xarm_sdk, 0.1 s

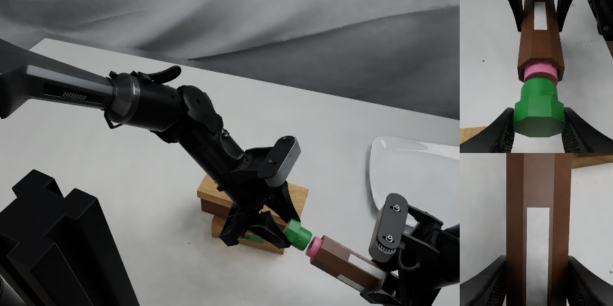R 200 -194 115, 6 45 -89, 99 -14 -1, 42. L 221 -60 140, -11 -71 -69, -99 15 1, 36. Camera -100 -86 616, 66 23 -72, 32 -95 0
right.set_servo_cartesian([199.5, -193.6, 114.9, -179.5, -27.2, 81.6])
right.set_gripper_position(358)
left.set_servo_cartesian([221.1, -60.3, 140.2, 179.1, -46.3, -97.8])
left.set_gripper_position(305)

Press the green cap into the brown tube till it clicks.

right.set_servo_cartesian([199.4, -193.4, 115.0, -179.4, -27.3, 81.6])
right.set_gripper_position(264)
left.set_servo_cartesian([218.2, -68.3, 139.2, 179.3, -46.7, -98.1])
left.set_gripper_position(216)
